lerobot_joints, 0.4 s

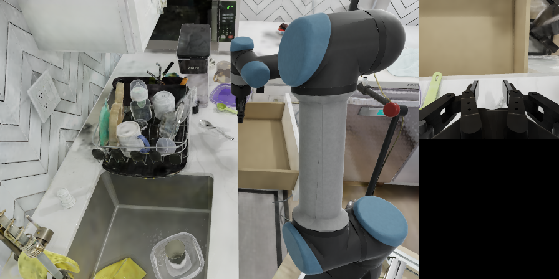R joints -214 -64 100 -122 -92 108, 554 -222 78, -7 1 -100, -61 79 5, 35. Camera 48 516 814, 48 -53 -70, -74 -67 0
{"j1.pos": -214.0, "j2.pos": -64.5, "j3.pos": 100.4, "j4.pos": -122.0, "j5.pos": -92.2, "j6.pos": 108.0, "grip.pos": 42}

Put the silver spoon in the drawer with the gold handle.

{"j1.pos": -207.0, "j2.pos": -59.2, "j3.pos": 97.3, "j4.pos": -127.8, "j5.pos": -90.0, "j6.pos": 147.5, "grip.pos": 42}
